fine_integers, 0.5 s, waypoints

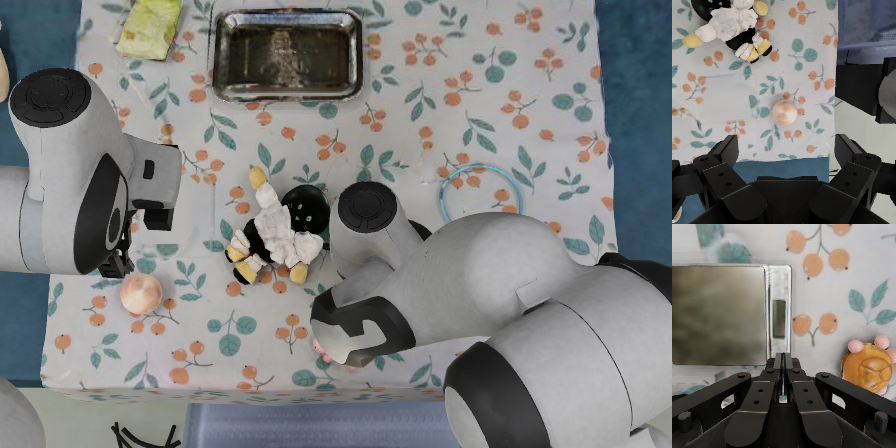R 345 -35 50, 0 0 -100, -100 1 0, 1. L 321 253 307, -4 2 -100, -100 -1 4, 85. Camera -1 -19 1278, 34 2 -94, 6 -100 0
34497,-3482,5004,-22085,22319,-17,133,32129,25304,30676,22178,-22047,-575,8487

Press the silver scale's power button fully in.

34652,-3433,3331,-22054,22346,40,44,32127,25304,30675,22178,-22047,-576,8487
